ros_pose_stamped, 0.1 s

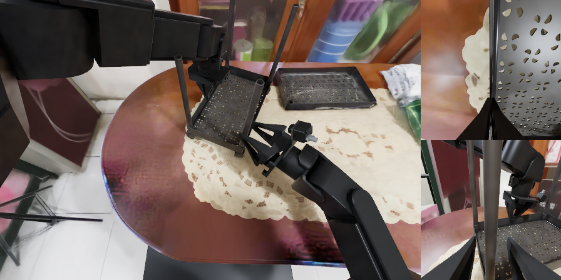R 445 -56 136, 66 75 0, 75 -66 0, 38. L 630 39 53, -15 7 -99, -42 -91 0, 2. Base. Camera 220 25 487, 50 1 -87, 1 -100 -1
right_pose: {position: {x: 0.4447, y: -0.0565, z: 0.1357}, orientation: {x: -0.646, y: -0.289, z: -0.644, w: 0.290}}
right_gripper: {position: 0.0384}
left_pose: {position: {x: 0.6300, y: 0.0386, z: 0.0534}, orientation: {x: -0.974, y: 0.213, z: 0.078, w: 0.017}}
left_gripper: {position: 0.0016}
base: {forward: 0.0000, left: 0.0000, turn_left: 0.000}

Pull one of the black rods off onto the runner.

right_pose: {position: {x: 0.4473, y: -0.0548, z: 0.1359}, orientation: {x: -0.646, y: -0.289, z: -0.644, w: 0.290}}
right_gripper: {position: 0.0402}
left_pose: {position: {x: 0.6300, y: 0.0386, z: 0.0534}, orientation: {x: -0.974, y: 0.213, z: 0.079, w: 0.017}}
left_gripper: {position: 0.0000}
base: {forward: -0.0001, left: 0.0000, turn_left: 0.000}
